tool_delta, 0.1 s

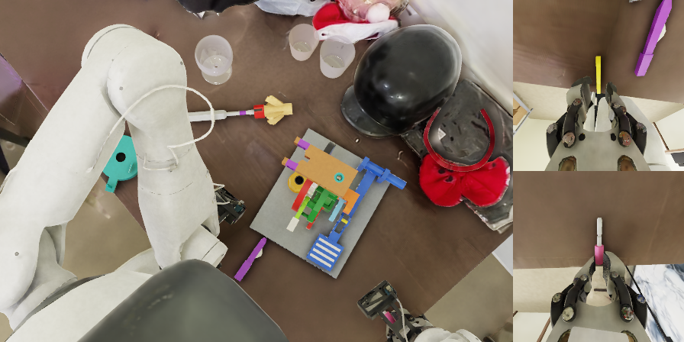R 272 1239 -87, -17 97 19, 79 2 61, 12. L -108 1215 49, 0 100 0, 78 0 -62, 23. Camera 1264, 0 98 17, 100 0 0

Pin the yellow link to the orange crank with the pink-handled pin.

R507502481499501500488 L500500500500500500501
